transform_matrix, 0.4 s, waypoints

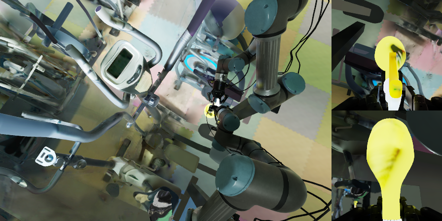R 251 -210 914, -29 86 -42, -95 -32 0, 30. L 246 -200 965, 15 -45 -88, 95 32 0, 48. Camera 410 191 2052, 10 -20 -97, -89 -45 0
right matrix: 0.134 -0.948 -0.288 0.251 -0.400 -0.318 0.860 -0.210 -0.907 -0.001 -0.422 0.914; gripper: 0.030
left matrix: -0.276 0.949 0.154 0.246 0.834 0.316 -0.452 -0.200 -0.478 0.004 -0.879 0.965; gripper: 0.048

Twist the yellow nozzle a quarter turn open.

right gripper: 0.000
left matrix: -0.187 0.948 0.257 0.240 0.562 0.318 -0.763 -0.181 -0.806 0.002 -0.592 0.968; gripper: 0.047
